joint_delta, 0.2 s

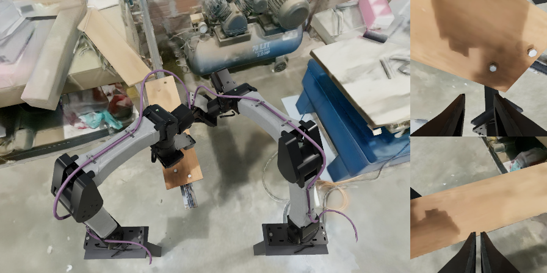R joints 30 118 100 -40 -41 -44, 377 36 893, 1 76 -64, 100 -4 -3, 5. L joints -41 99 86 -82 -2 10, 225 119 871, -4 8 -100, -78 -62 -2, 30. Camera -90 -15 1625, 47 1 -88, -2 -100 -2

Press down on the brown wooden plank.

R517592614423420375495 L474539487518507511498
